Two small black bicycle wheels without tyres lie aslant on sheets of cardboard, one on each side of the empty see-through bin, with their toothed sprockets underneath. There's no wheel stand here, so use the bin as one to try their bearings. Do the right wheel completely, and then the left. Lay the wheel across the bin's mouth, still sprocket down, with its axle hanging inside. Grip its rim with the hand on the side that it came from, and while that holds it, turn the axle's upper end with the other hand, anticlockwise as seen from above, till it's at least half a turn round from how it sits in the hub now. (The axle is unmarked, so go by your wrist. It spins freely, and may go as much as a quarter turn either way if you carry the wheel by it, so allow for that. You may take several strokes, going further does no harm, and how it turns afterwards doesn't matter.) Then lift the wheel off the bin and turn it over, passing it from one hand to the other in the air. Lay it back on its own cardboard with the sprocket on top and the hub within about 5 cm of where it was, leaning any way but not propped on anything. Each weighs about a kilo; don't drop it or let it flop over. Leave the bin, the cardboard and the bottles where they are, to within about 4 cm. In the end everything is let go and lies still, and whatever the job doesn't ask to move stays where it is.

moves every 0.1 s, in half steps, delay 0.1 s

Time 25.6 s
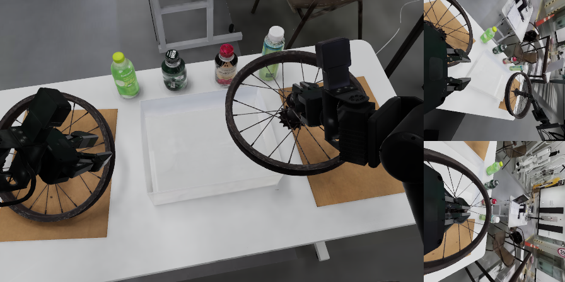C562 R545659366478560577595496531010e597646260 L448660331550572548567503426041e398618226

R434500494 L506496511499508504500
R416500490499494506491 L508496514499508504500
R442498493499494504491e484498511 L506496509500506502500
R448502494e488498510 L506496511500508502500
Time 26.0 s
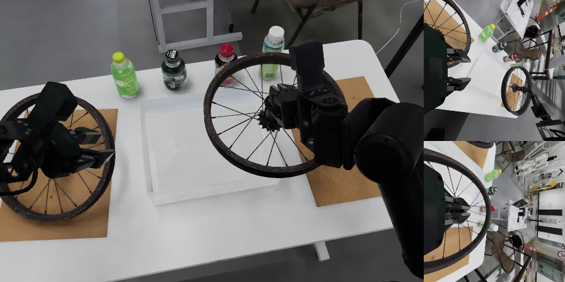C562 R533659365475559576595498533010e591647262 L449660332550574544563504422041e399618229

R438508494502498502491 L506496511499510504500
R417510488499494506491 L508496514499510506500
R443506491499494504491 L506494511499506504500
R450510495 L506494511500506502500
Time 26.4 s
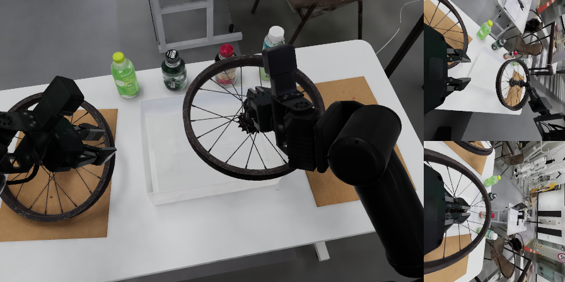C562 R522660363473559576594499534010e587647263 L450660334551576540558504418041e399617233

R440520495 L506496511499508504500
R419526487e470498509 L508498514499510504500
R443516489e490494512 L506496509500506502500
R452518495 L504496509499506504500
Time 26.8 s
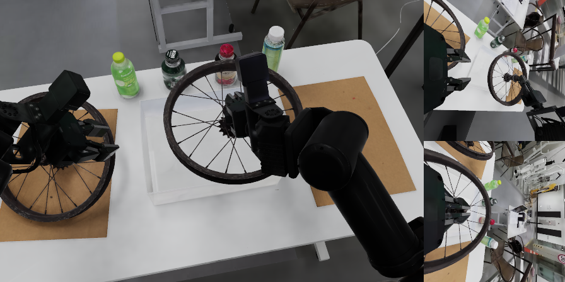C562 R511665362473559576594499534010e581647264 L451660335551578536553504415041e400616236

R443526498 L506498511499508504500
R425534488 L510496514499510504500
R423538486e472496509 L510496514499512506500
R433542489e477492512 L511496516499512506500
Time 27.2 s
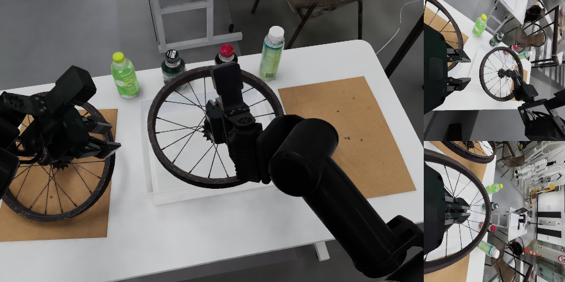C562 R500671362473558577594499533010e577647265 L452660337551580531546504412041e401615240

R451534491 L508496514499510504500
R473532493 L509496516499510504500
R486532497 L509496518497514506500
R493532497e511496508 L513496519497516507500
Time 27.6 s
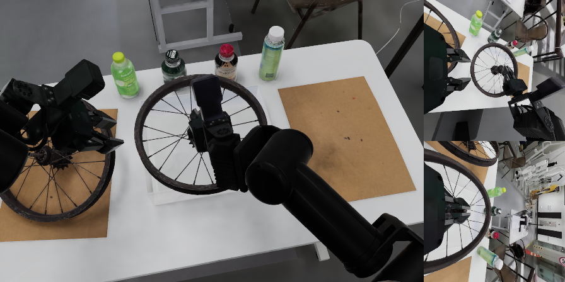C562 R495678362473558577594499533010e575646267 L454661339551583524538503408041e403614245

R493528493e514494511 L512494521499514508500
R494516497 L513494519497516506500
R494508499 L513496519497516506500
R493510497 L510496520499514508500
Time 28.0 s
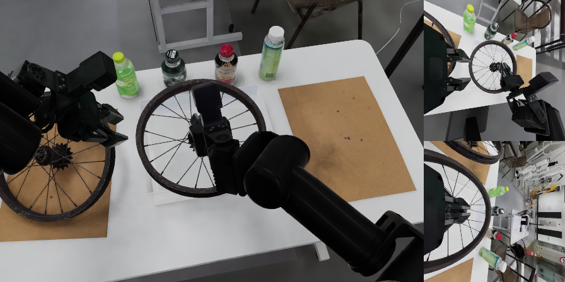C562 R494682362473558577594499533010e576645268 L456661342549586516527502404041e407612252

R495512495e508494510 L512496521499516508500
R495510493498498500540e512490512 L512496521497516507500
R495510493498498498540 L512496521497514507500
R507496475498498498533 L513494519499516506500
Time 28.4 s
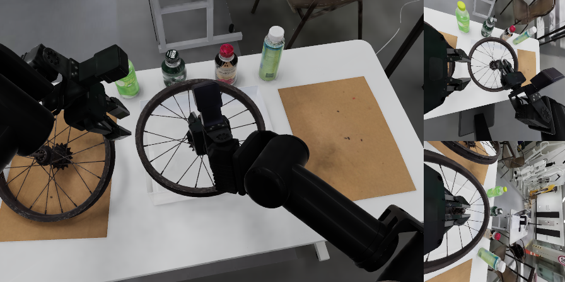C562 R494680363473556578594500533036e579644269 L458661345545589508516500401041e411610258

R517484454496496497514 L513494519499516506500
R533488465494496499509 L527504521499510504500
R548502483496496499506 L545510523500506502500
R555520500e551494497 L549514519
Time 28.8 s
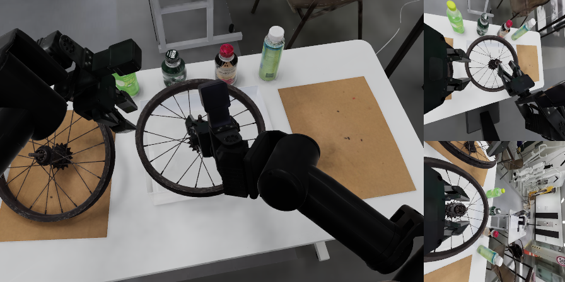C562 R501674359471556578594500534054e586644269 L464663349543590503508499400041e418610264

R550534507494496497500e543492500 L547512521500504500500
R545536510494496497500 L543512520502506500500
R544536512 L543512518
R543536512 L542510516500504500500
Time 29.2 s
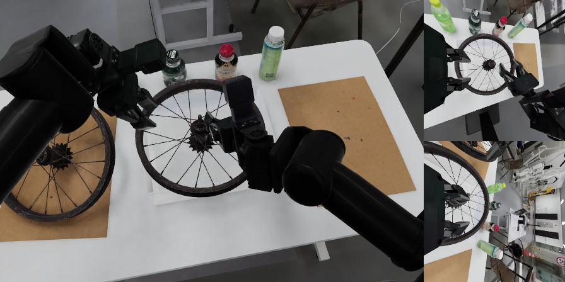C562 R509676363470556577593500536054e592642269 L471665352543590502505500400041e424611269

R543536510496498497500 L540510516
R539534509 L536508517500504500500
R539536507494498497500 L534508516
R534534504494496497500 L532508514502504500500
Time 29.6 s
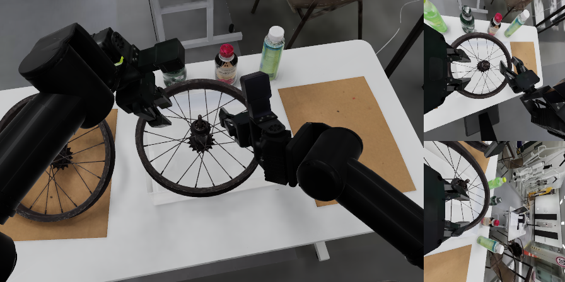C562 R516679367469556577593500537054e597641269 L478668355544590500503499400041e430611272

R533532506 L530508512
R529530506 L526506511
R530530504 L526506513500502500500
R526530503 L524504513
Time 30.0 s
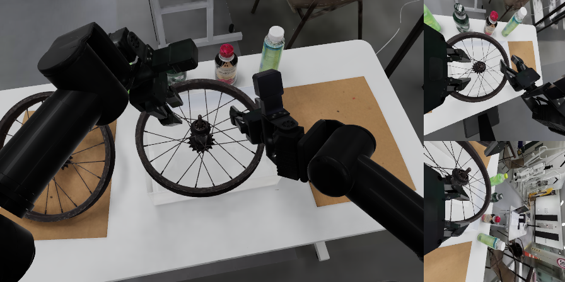C562 R522681370468556577593500538054e600640269 L484670357544590500501499400041e435611274

R524528502 L521504510502502500500
R515526497 L513500507
R513524496 L511502506
R513526494496498499500 L511502506
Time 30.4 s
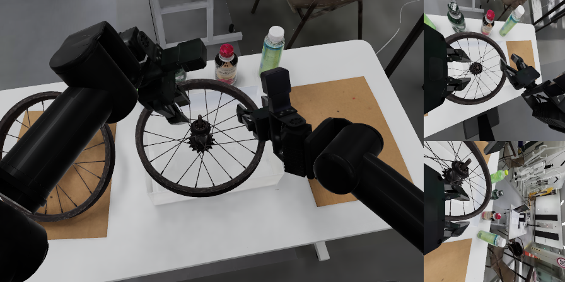C562 R525682372469556577593500538054e601639269 L486671358544590500500500400041e438611276

R513524494 L511500506500502500500
R514528492494498497500 L511500506
R511528494494498499500 L511500506
R515528495 L513500507
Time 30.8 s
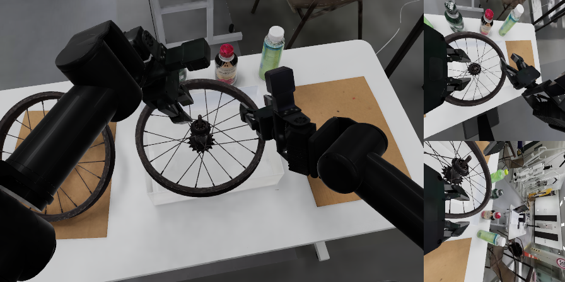C562 R527683373468555577592501539054e602639269 L488672359544590499500499400041e441611277

R513526494 L511500506
R510524492494498497500 L507500503
R504524491494498497500 L504498503
R502522490
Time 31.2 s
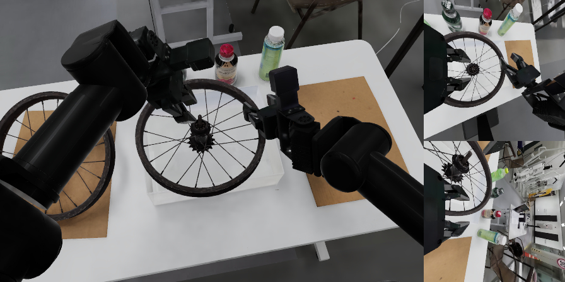C562 R528683374467555577592500539054e603638269 L490672359544590499500499400041e442611277

R502524488
R501524486
R501524486
R500518490
